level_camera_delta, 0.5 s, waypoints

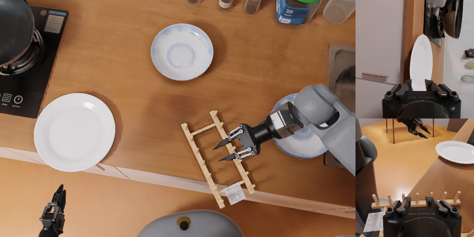R 115 956 173, -74 61 -28, -37 -1 93, 32. L -327 983 74, 4 43 90, 3 -90 43, 30. Camera 1058, 0 96 28, 100 0 0

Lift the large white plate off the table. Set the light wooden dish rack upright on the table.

R499503494499495499499 L500512500500500499499
